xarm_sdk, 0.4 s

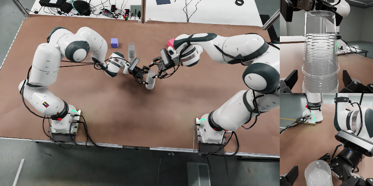R 284 -69 210, -25 80 -54, 95 30 0, 90. L 282 -82 111, -43 -90 -5, -90 43 0, 89. Camera -266 -20 1124, 39 1 -92, 7 -100 1
right.set_servo_cartesian([283.8, -68.6, 210.0, -179.7, -57.5, 107.1])
right.set_gripper_position(848)
left.set_servo_cartesian([282.2, -81.8, 110.5, -178.7, -87.1, -116.8])
left.set_gripper_position(847)

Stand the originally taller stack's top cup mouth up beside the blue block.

right.set_servo_cartesian([280.9, -70.5, 212.0, -179.5, -57.7, 107.0])
left.set_servo_cartesian([281.5, -80.0, 113.0, -180.0, -86.9, -115.6])
left.set_gripper_position(850)
